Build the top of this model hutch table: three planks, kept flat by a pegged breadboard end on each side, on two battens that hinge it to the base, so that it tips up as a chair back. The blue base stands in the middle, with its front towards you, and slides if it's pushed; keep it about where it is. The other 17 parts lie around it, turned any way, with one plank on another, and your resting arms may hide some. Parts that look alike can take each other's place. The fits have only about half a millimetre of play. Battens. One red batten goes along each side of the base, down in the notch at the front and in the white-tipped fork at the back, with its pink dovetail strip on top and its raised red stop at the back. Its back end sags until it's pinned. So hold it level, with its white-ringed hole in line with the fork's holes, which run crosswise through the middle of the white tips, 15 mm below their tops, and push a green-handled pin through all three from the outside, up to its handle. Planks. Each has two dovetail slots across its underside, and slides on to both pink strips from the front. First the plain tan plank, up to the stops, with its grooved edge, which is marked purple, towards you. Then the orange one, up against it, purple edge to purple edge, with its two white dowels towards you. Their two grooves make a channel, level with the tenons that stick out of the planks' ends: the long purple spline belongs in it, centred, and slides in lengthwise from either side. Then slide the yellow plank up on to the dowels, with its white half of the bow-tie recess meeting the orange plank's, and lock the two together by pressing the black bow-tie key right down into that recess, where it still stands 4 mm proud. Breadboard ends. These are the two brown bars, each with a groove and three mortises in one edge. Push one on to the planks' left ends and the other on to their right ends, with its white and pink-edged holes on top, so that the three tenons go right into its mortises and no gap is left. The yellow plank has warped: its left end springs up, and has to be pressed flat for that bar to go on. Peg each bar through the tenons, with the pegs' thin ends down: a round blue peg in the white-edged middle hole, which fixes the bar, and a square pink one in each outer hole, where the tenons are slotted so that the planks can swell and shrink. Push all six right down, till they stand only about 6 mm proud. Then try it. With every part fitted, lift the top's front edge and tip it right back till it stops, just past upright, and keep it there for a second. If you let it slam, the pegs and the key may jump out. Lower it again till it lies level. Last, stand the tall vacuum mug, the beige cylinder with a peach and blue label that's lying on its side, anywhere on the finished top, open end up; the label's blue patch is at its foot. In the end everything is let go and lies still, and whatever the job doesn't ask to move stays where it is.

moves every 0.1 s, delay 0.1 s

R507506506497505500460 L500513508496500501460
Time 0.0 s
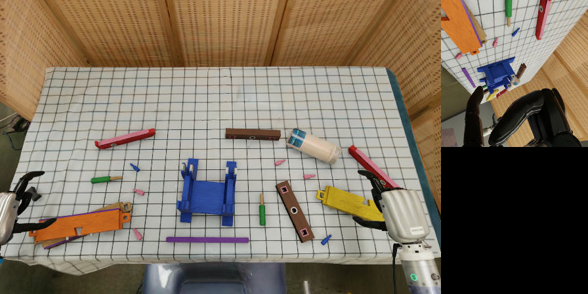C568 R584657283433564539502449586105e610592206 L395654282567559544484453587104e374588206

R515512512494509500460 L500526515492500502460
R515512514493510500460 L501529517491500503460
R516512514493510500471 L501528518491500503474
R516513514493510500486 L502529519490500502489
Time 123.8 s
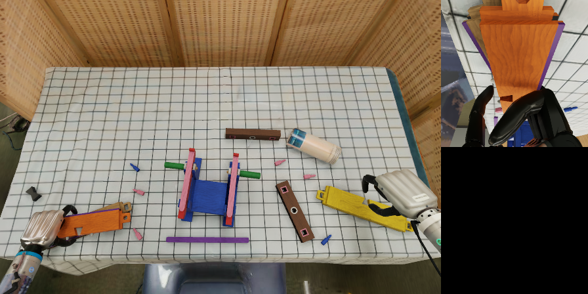C568 R592662283450586491481499598027e603562215 L388702270549587507486500599072e376599205

L500499500500499500471
L500500500500500500487
L500500500500500500490
L499500500500500500490
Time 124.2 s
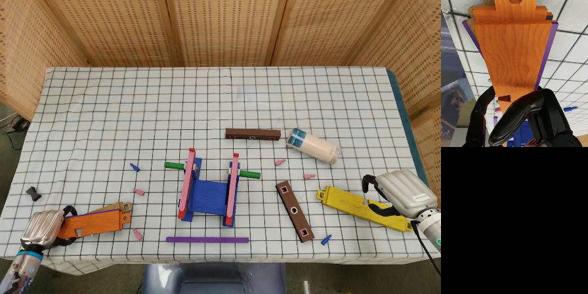C568 R592662283450586491481499598028e603562215 L388702270549587507486500599062e376599205

L499500500500500500490
hold
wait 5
L500490501
L499480502
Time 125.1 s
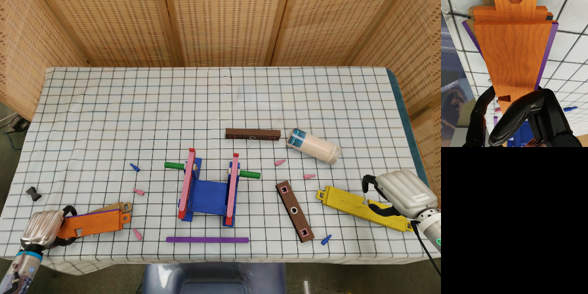C568 R592662283450586491481499598028e603562215 L388701269549587507486500599062e376598205

L498479517
L498484531
L501488530502502500490
L501495530
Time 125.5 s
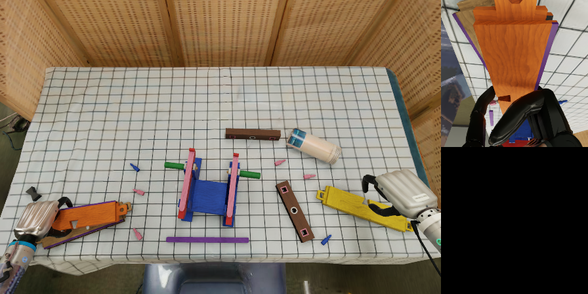C568 R592662283450586491481499598028e603562215 L388694278549587507486500599062e375593209

L499502533500502500490
L501501537
L501502537501503500490
L499504537
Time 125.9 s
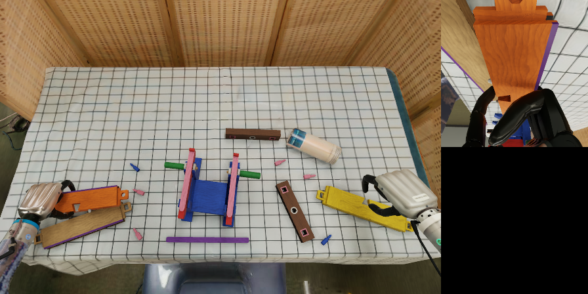C568 R592662283450586491481499598028e603562215 L386695289549587506488500599062e376594216

L499505536500503501490
L498509529500504500490
L496512523501505500490
L494514516500505502490
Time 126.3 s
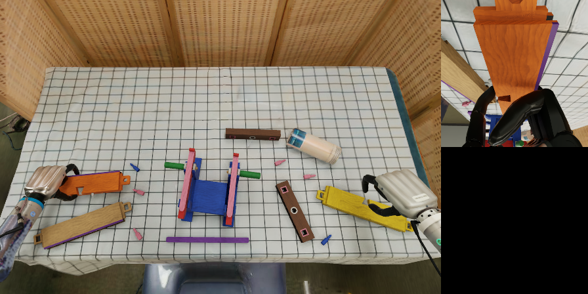C568 R592662283450586491481499598028e603562215 L385698301550586504492500600062e379598224

L496512512500504502490
L499507508
L500507503
L501507501
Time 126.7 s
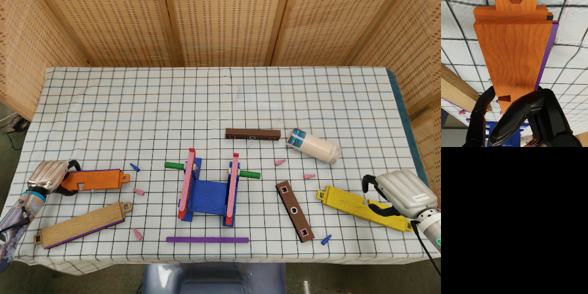C568 R592662283450586491481499598028e603562215 L383702305549587502495500600062e382603227

L502508500
L502507501
L502507501
L502507501
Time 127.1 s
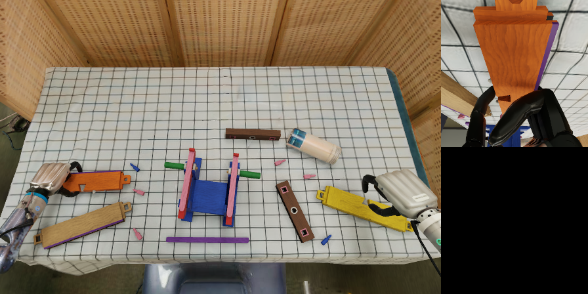C568 R592662283450586491481499598028e603562215 L382706305549587502495500600062e383606228

L502506501
L502503501
L502500501
L502500501
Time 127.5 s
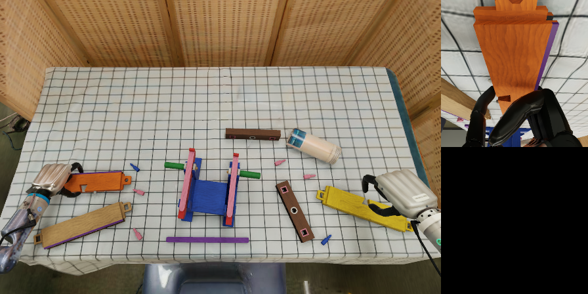C568 R592662283450586491481499598028e603562215 L382707305549587503495500600062e384608228

L502500501
L502500501
L502500501
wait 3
L500500500500500500521
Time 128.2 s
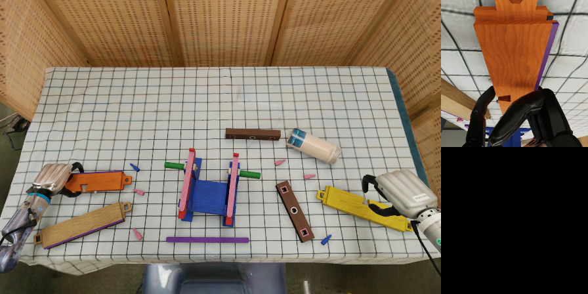C568 R592662283450586491481499598028e603562215 L383707305549587502496500600062e384608228

L500500500500500500521
L500500500500500500512
L500500499500500500505
hold
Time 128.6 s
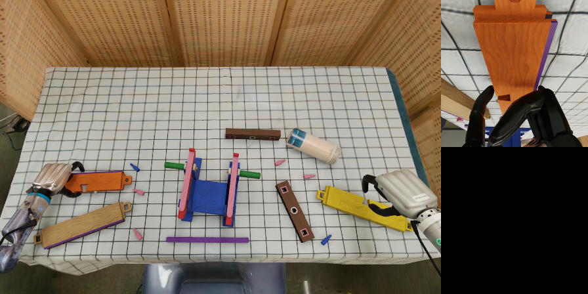C568 R592662283450586491481499598028e603562215 L383707305549587503496499600071e384608228

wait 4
L499493501
L499485501
L499481502
L500481502
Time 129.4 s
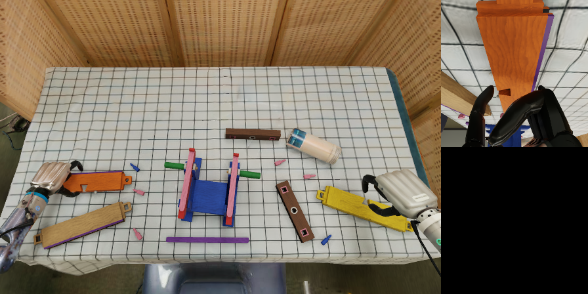C568 R592662283450586491481499598028e603562215 L383704305549587502496499600071e383605228

L500489501
L500496500
hold
hold
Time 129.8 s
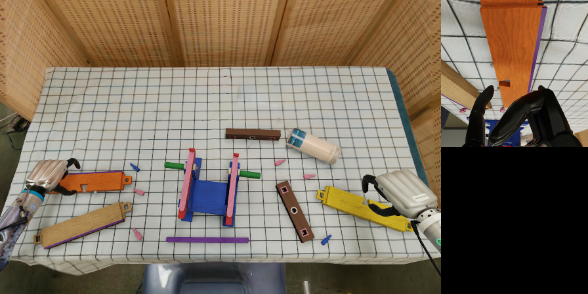C568 R592662283450586491481499598028e603562215 L383700305549587503496499600071e381600227

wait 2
L500490499
L501480497499499501500
L503484484497496504500
L508494470495493506500
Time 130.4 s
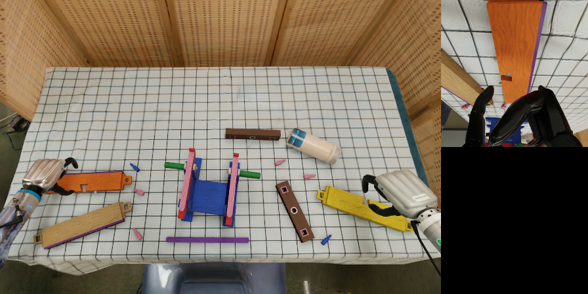C568 R592662283450586491481499598028e603562215 L383696304546589502495500600071e380596226

L512500466494492504500
L513500469495492504500
L511502467494492507500
L514504465494492507500
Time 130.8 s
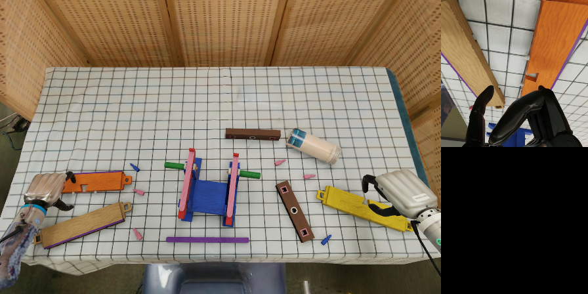C568 R592662283450586491481499598028e603562215 L387696289535594498483508598071e378591224

L513503469495493506500
L512504473496494505500
L510503478496495505500
L508503482497496504500
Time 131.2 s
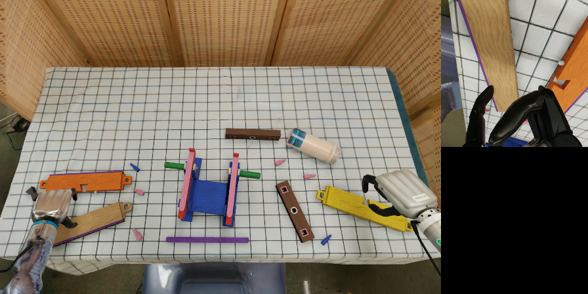C568 R592662283450586491481499598028e603562215 L390697279527596495475512596071e379593226

L507502486498497503500
L504502491
L503504494499499501500
L502506495
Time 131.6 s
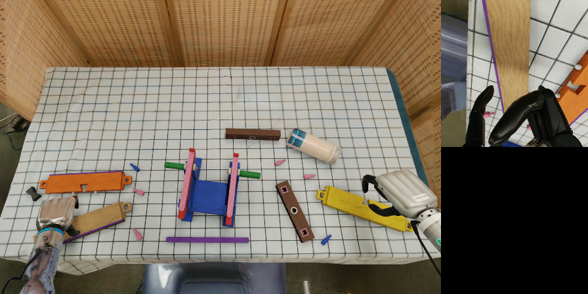C568 R592662283450586491481499598028e603562215 L392697274523597493470514595071e381596228

L503507494499499501500
L501506495499499502500
L501507494
L501507495499499501500
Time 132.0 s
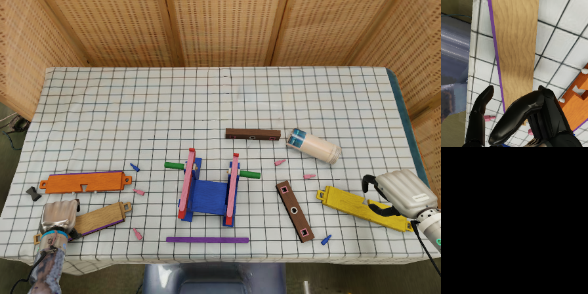C568 R592662283450586491481499598028e603562215 L393700272522597492469514594071e381599228

L501505496
L500502498
hold
hold
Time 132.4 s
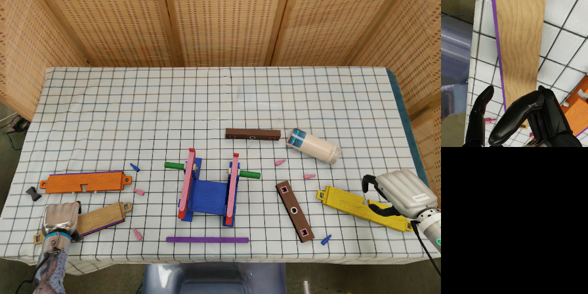C568 R592662283450586491481499598028e603562215 L393701271521597492468515594071e382601228

hold
L500506500
L501510501
L502511500
L502510500
L502506500
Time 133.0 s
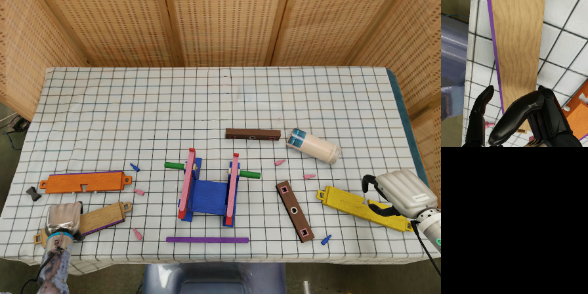C568 R592662283450586491481499598028e603562215 L393705271521597492468514594071e383604228

L501505499
L501507499
L501506499
L501506499
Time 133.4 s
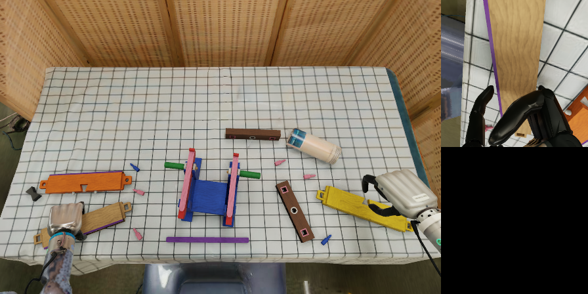C568 R592662283450586491481499598028e603562215 L393706271521597492468514594071e383605228

L500505499
L501504499
L501502499
hold
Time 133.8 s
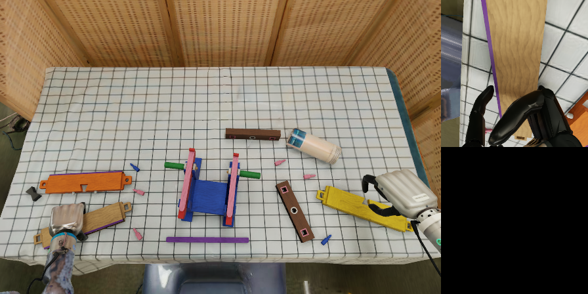C568 R592662283450586491481499598028e603562215 L393708271521597492468515594071e384607228

hold
hold
L501501499500500500471
L501501500500500500471
L500500500500500500487
